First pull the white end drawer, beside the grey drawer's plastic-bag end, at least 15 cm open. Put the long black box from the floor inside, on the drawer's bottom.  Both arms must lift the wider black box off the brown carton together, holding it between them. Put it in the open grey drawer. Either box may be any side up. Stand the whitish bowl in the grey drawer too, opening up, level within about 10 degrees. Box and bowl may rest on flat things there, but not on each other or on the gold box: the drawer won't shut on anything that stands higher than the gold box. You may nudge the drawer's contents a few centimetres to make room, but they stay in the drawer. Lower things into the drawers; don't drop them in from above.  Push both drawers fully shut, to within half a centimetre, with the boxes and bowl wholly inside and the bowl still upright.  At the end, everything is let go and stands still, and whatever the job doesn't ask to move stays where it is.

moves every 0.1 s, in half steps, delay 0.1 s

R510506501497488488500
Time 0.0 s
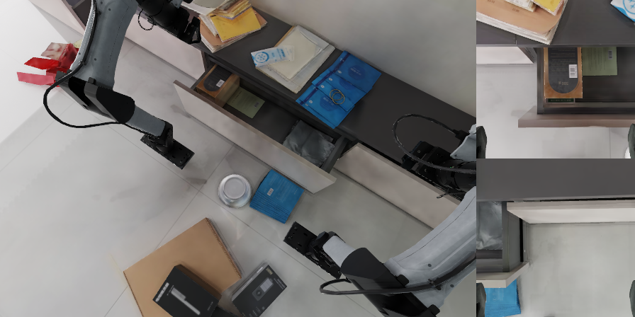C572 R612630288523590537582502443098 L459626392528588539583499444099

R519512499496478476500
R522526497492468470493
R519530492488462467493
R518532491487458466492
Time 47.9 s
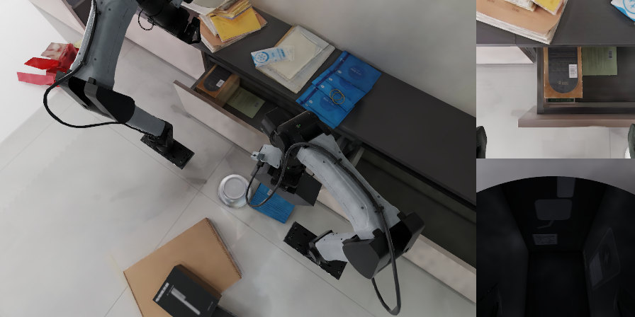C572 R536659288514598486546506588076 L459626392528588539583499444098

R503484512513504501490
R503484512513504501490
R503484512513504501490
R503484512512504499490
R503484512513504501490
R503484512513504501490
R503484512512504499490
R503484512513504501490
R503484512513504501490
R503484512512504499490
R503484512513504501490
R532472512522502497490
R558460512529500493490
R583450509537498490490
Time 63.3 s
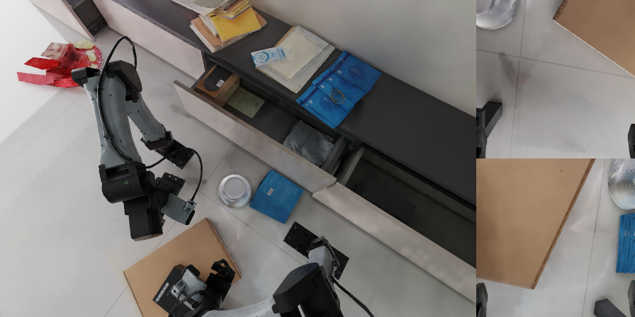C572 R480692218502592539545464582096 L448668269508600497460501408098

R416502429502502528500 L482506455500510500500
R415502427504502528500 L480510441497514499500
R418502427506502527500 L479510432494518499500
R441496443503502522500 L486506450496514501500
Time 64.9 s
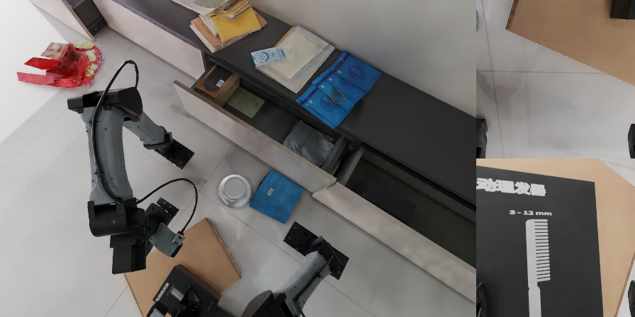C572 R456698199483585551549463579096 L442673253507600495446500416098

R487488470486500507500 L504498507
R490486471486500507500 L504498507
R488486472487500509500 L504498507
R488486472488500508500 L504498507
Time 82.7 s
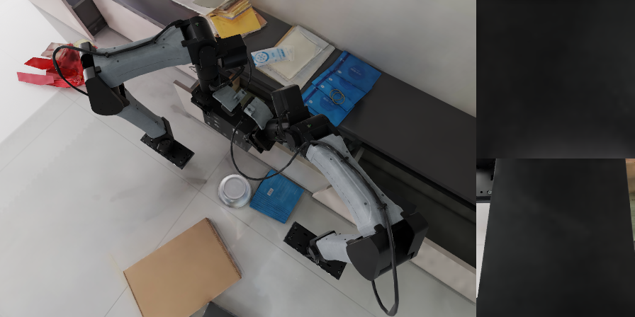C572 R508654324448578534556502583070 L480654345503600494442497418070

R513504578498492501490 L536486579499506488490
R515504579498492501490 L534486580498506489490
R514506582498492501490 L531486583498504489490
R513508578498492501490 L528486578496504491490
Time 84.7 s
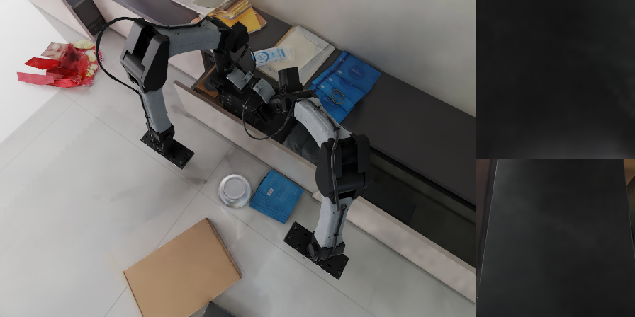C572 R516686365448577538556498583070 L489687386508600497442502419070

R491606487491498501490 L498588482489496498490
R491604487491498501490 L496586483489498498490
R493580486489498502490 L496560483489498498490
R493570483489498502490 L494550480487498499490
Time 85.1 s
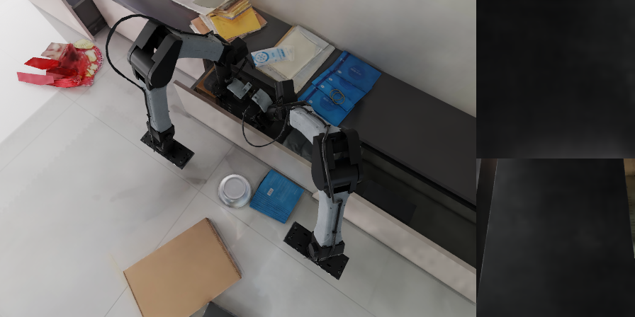C572 R516700364448577537556499583070 L488700385508600496442501419070

R495566482491498501490 L491544479488498501490
R498564482490498499490 L492540481488498501490
R498562482490498499490 L492538481488496501490
R500558486492498498490 L494536484492496498490
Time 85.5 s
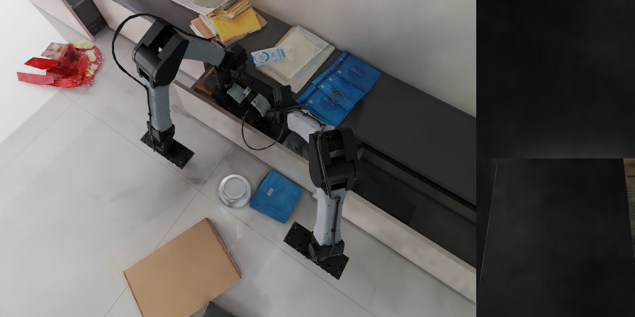C572 R515705363447577536556501583070 L488706384507600494442499419070

R501558487492498498490 L494536484492498498490
R500554486492498498490 L493530483490498499490
R499534488493500500490 L494514484491498501490
R500522493 L497504488494498502490
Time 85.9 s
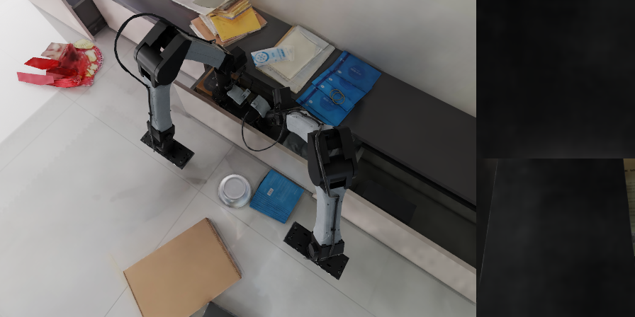C572 R515707364447577536556499583070 L488708384508600495442500419070

R500522493494500499519 L499504488494496502519
R498522494494500499519 L501504490496496501519
R496522491493498500512 L502504492497498499512
R490524485491496501500 L503504493
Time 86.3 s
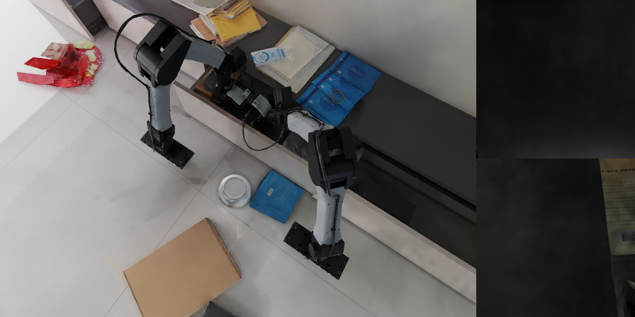C572 R517707365449577538557497582088 L487708384507600494442499418087

R490522485491498501500 L502504492
R490522485491498501500 L502504492
R490524485489498502500 L502504492
R489524483489498502500 L502504492
R490524485491496501500 L502504492
R490524485491496501500 L502504492
R490522485491496501500 L500504493
R490524485491498501500 L500504493
R490522485491498501500 L500504493
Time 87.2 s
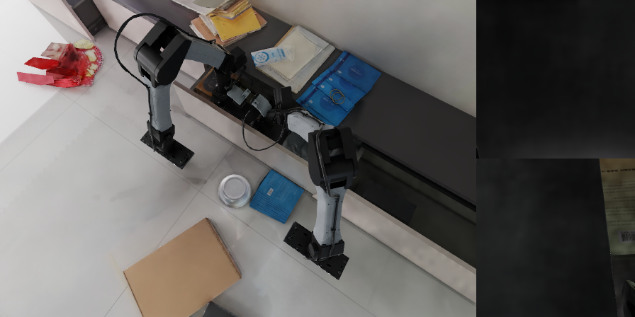C572 R517707365449577538557497582088 L487708384507600494443499418087

R489524483489498502500 L500504493
R489524483489496502500 L500504493
R490522485491496501500 L498504494
R490522485491496501500 L498504494
R490522485491498501500 L498504494
R490522485491498501500 L499504496
R490524485489498502500 L499504496
R490522485489498502500 L499502496
R490522485491496501500 L499502496
R490522485491496501500 L499502496
R490522485491498501500 L501502497
R490522485491498501500 L499504496
R489524483489498502500 L501502497
R490522485489498502500 L499502496
R490522485491496501500 L499502496
R490522485491496501500 L501502497
R496482486491496504500 L504472499496500498500
R502440489492496506500 L508442502495498496500
R504400488494494506500 L515418512498500494500
R500362493501494509500 L523404520505500489500
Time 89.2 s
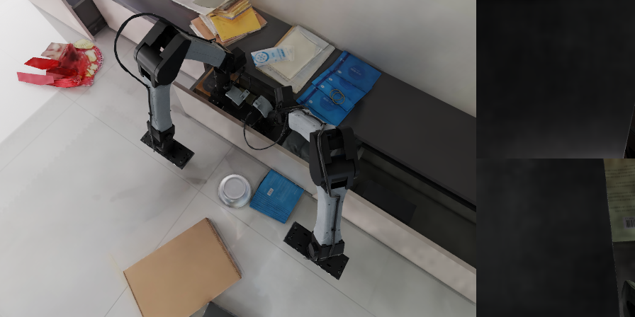C572 R519707361451581532557503582087 L485706381502599488443492418087

R501328504512494511500 L522376519508500487500
R507318507515496512500 L516354513508500487500
R516332494522498519500 L516362494514498493500
R521350484529498526500 L514380478519498497500
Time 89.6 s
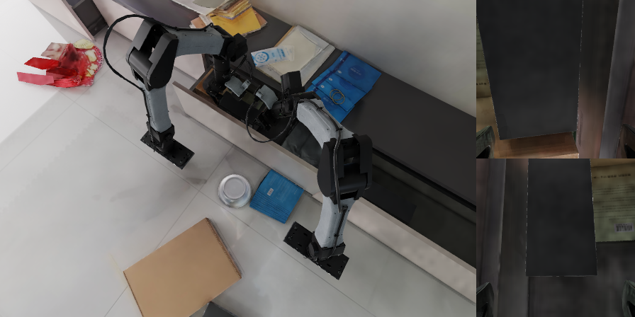C572 R520685359449580531556504583087 L485690380501599485444488418087

R525390454527500533492 L513416455520498501500
R527430432519498533492 L515440444522500500500
R525456418511498534500 L515454440522500500500
R524466417508498533500 L504466435518500502505
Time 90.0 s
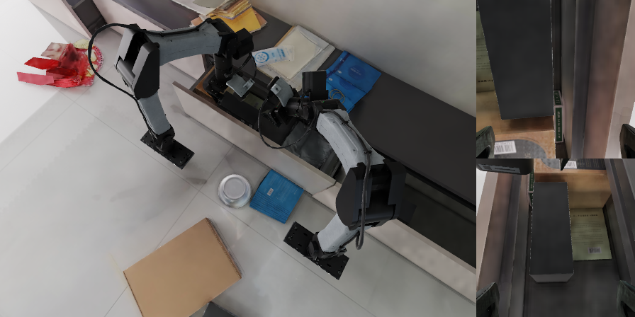C572 R525667355441567546557494582080 L487678372500600491443493418087

R523466415509498535500 L498476432515500504505
R523464415509498535492 L497484435516500502500
R523468415506498534492 L497486435516500502500
R523468415506496534491 L498490436516500499500
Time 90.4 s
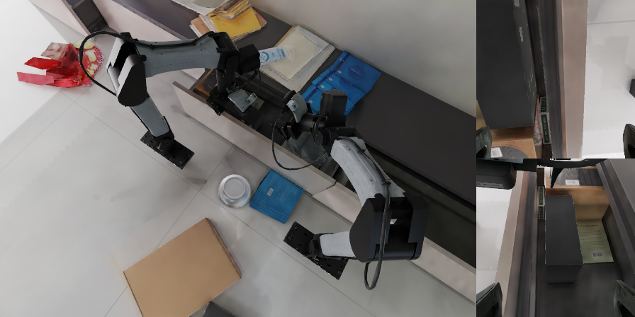C572 R531662341433551554559493580074 L488675358498600498439497421091

R522470413506496534494 L501492437516500499500
R521470416506494534500 L500494440515498497500
R520472415503494534494 L505504439513498498505
R520472415504494535494 L507512435513500498505
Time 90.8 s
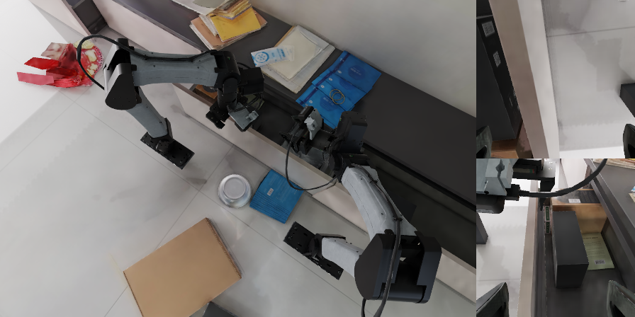C572 R537656329428536559561493579066 L489675345496600503435499424093

R518474416506492534500 L512518435513500498500
R518474416503492534500 L512522435512500499500
R518476416502490535500 L508530437510500501500
R519476413503490534492 L508538437509500503500
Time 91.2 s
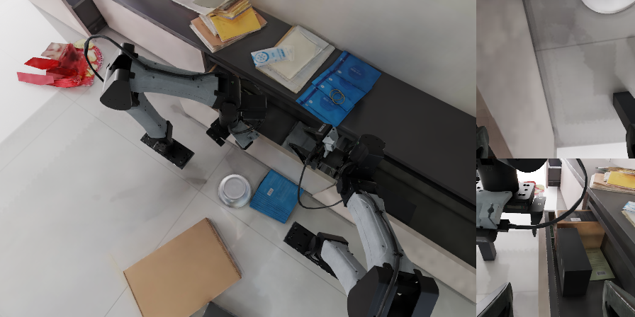C572 R542651317425520563563493577062 L490678332496600507432502427096

R518482411499488534492 L508540437508500504500
R515488411495486532493 L513542436507500503500
R515492411494486531500 L514544438507500503500
R510506443488492525500 L520542436504500502500
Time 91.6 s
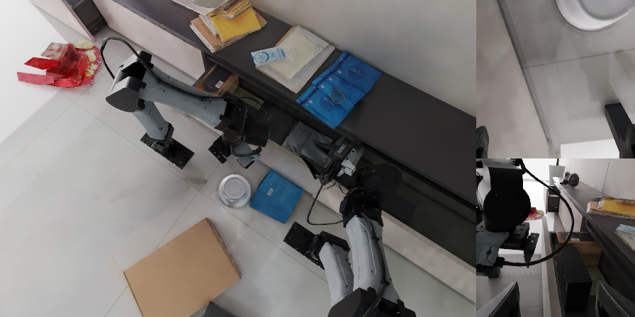C572 R548645305424503565564488576052 L492684320494599509429502429096

R506524477472498523500 L526538435502500499500
R502524496473498518500 L529538432499500498500
R503516501483500511500 L531536431496500498500
R503512501488500508500 L532538433
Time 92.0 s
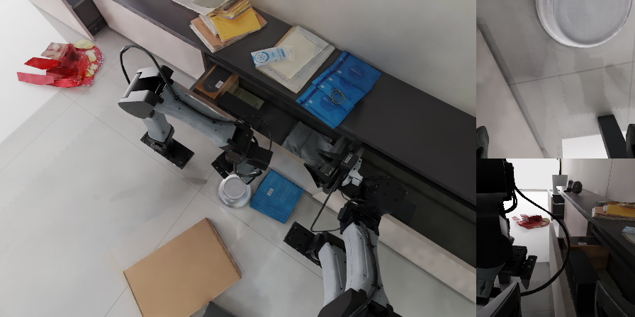C572 R549645301423500564564496577051 L492692311491599511428501431096

R503512501490500507500 L532540436496500498500
R503512501490500507500 L530544437499502498500
R503512501490500507500 L531548438
R503512501490500507500 L529550440499502498500
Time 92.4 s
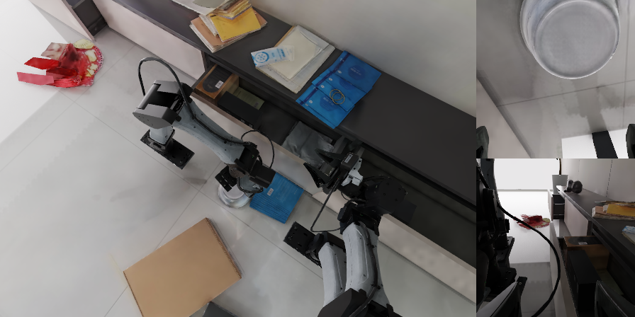C572 R549645301423500564564497577051 L495702301489599511426499432096

R503512501490500507500 L527546443500502500500
R503512501490500507500 L527532453
R503510501492500506500 L525526459
R502506499495500503500 L527520461497500495500
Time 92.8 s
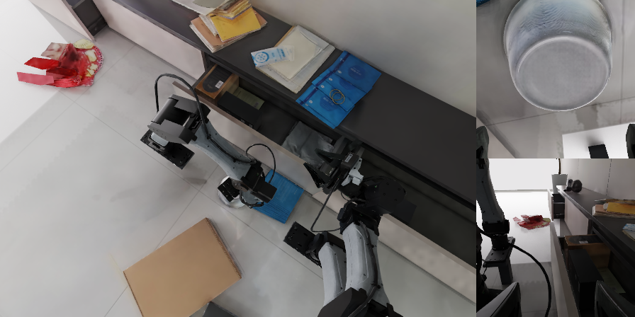C572 R549646301423500564564500577051 L496710294486598513425498433096

L525520462
L521518467498502497500
L520514469
L520510472
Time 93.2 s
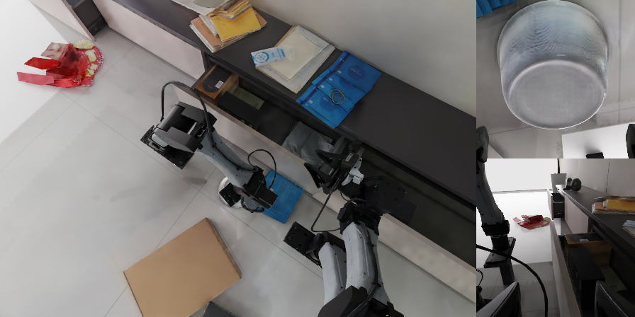C572 R549647301423500564564502577051 L497714291485598513425498433096

R499500503 L519502482499502496500
R501498504 L516498492
R503498508 L516494499502504496500
R501496509 L513494501
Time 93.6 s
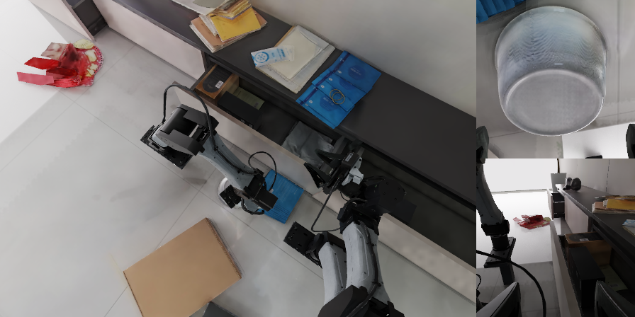C572 R549647301423500564564502577051 L497715290485598513425498434096

R500492507 L514494500501504494500
R501490504 L514494500
R499488503 L513494498
R499488503 L513494498
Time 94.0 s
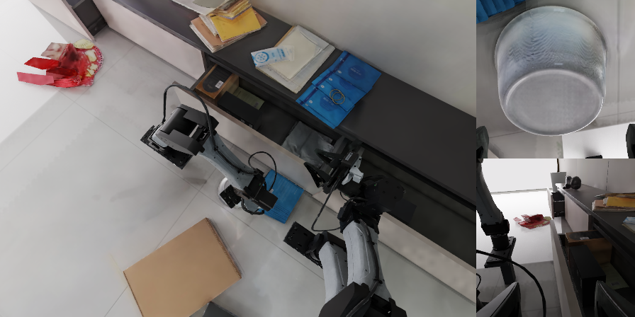C572 R550648301423501564564504577051 L497715290485598513425498434096

R499488503 L513494498
R499488503 L513494498
R499488503 L513494498
R499488503 L513494498
R499490503 L513494498
R499490503 L512494497
R499492503 L509496496
R499492503 L506496498
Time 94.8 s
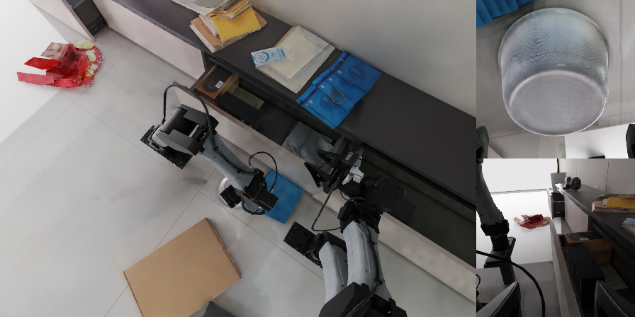C572 R550647301423500564564503577051 L498714290486598514424498435096

R501492502 L504498499
R501492502 L503498498
R499494503 L503498498
R499494503 L503498498
R501494502 L503498498
R501494502 L503498498
R499494503 L503498498
R499494503 L503498498
R501494502 L503498498
R501494502 L503498498
R499494503 L486506522510498508495
R499494503 L468516546521498517495
R501494502 L462522552524498518495
R501494502 L461530553525498519507
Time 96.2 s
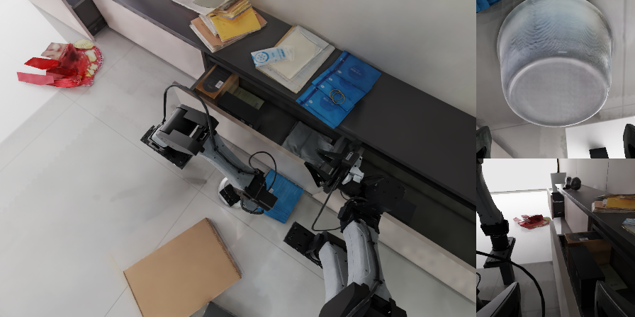C572 R550647302423500564564503577051 L496714292483597518424499435091

R499494503 L454530557526496521508
R499494503 L447536564528496524505
R501494502 L443542567529496526500
R501494502 L451558557522496519500
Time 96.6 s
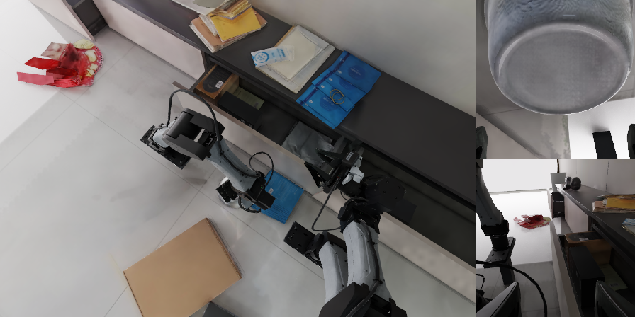C572 R550647302423500564564503577051 L492717298476593529423500436097

R499494503 L462570544515496512500
R499494503 L470556530516496513500
R501494502 L467536522523498520500
R501494502 L479518509529498526500
